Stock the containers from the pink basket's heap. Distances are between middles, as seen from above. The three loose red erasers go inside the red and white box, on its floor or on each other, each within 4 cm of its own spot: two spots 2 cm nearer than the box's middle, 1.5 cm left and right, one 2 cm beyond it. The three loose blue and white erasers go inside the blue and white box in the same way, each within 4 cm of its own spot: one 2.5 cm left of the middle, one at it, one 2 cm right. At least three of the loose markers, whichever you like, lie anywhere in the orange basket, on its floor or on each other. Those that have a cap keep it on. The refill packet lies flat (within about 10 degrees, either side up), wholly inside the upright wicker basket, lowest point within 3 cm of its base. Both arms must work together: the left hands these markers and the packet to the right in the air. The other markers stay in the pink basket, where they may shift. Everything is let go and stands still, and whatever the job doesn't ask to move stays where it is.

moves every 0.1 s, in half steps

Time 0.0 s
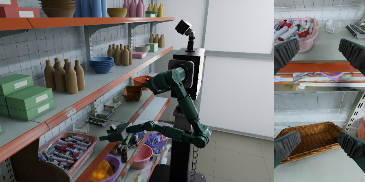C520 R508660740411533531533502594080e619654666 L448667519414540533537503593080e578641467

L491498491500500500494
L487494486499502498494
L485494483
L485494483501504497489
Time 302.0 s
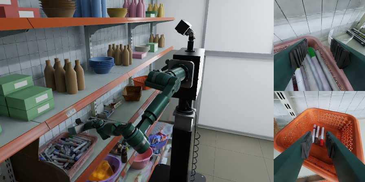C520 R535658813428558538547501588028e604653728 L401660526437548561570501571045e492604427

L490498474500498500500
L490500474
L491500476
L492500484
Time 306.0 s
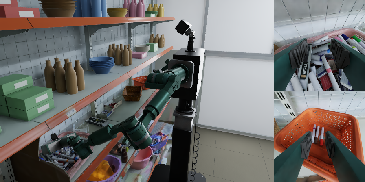C520 R535658813428558538547501588028e604653728 L382659482435550558567500574045e495594421

L497498493
L497500493
L497500493
L497500493
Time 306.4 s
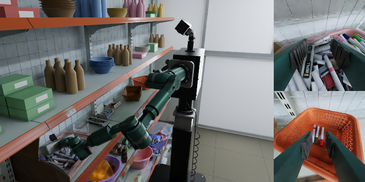C520 R535658813428558538547501588028e604653728 L382659480435550558567500574045e494594421

L497500493
L497498493e496490500
L497498495e496490500
L497498495
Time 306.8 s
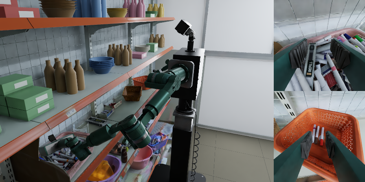C520 R535658813428558538547501588028e604653728 L381658479435550558567500575045e493592422

hold
hold
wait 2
L496510495495498494500
L491518491491496491500
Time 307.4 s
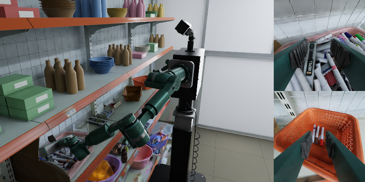C520 R535658813428558538547501588028e604653728 L381660478437553557566499575045e492591422

L489512492490498493500
L489514492492498493500
L491506495496498495500
L495506498496500497500
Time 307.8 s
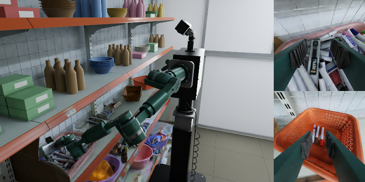C520 R535658813428558538547501588028e604653728 L379663476438558553565500576045e489589424

L494512496496498497500
L494512496496498497500
L495510498496500497500
L495508498496500497500
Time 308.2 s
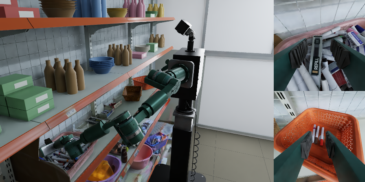C520 R535658813428558538547501588028e604653728 L378665476439561550564501577045e487590425

L495506498498498496500
L495506498
L496506500496500497500
L497508499
